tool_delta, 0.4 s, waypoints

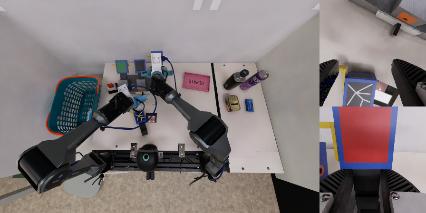R -18 569 400, -4 62 78, 100 2 4, 36. L -146 626 195, -2 96 28, 90 -11 43, 79. Camera 698, -1 96 28, 100 1 0

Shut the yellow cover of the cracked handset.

R503502497499501500464 L503496513507508515501
